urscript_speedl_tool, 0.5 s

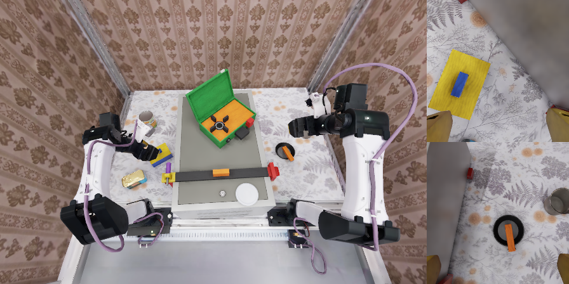R 316 543 377, -12 82 56, 98 0 21, 93. L -280 664 356, 44 84 32, 79 -19 -59, 73. Camera 845, -3 87 50, 100 3 0

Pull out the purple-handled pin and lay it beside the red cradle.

speedl(in_tool([0.000, 0.000, 0.000, 0.00, 0.00, 0.00]), a=5) # right
rq_move(1) # right
speedl(in_tool([0.035, 0.130, -0.126, 0.03, 0.08, -0.62]), a=5) # left
rq_move(94) # left
